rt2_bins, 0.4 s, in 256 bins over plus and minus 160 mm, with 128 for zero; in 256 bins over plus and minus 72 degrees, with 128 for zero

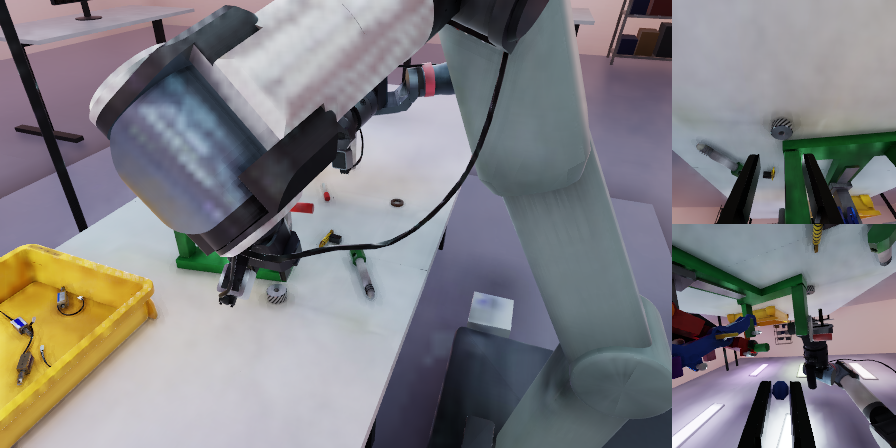R 286 -64 183, 22 94 -26, -96 26 13, 16. L 242 184 73, 2 -27 -96, 100 7 0, 42. Camera -87 676 538, 33 -77 -54, -92 -39 -1

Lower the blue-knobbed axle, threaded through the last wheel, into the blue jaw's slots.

0 128 128 128 128 128 128 255 129 129 123 133 126 126 14
